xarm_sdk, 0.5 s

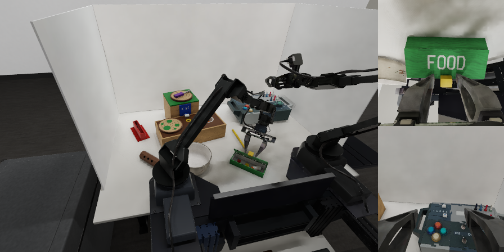R 350 -264 316, 95 7 -29, 7 -100 -1, 69. L 118 -76 86, -46 49 -74, -72 -70 -1, 40. Camera -402 323 664, 79 -17 -59, -21 -98 0
right.set_servo_cartesian([350.3, -264.2, 316.4, -178.7, -73.2, 2.8])
right.set_gripper_position(850)
left.set_servo_cartesian([117.9, -76.2, 86.5, -179.2, 42.2, -45.3])
left.set_gripper_position(496)

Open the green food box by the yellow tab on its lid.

right.set_servo_cartesian([350.4, -264.2, 316.7, -178.8, -73.3, 2.8])
left.set_servo_cartesian([116.6, -75.7, 98.6, -180.3, 19.1, -46.5])
left.set_gripper_position(494)
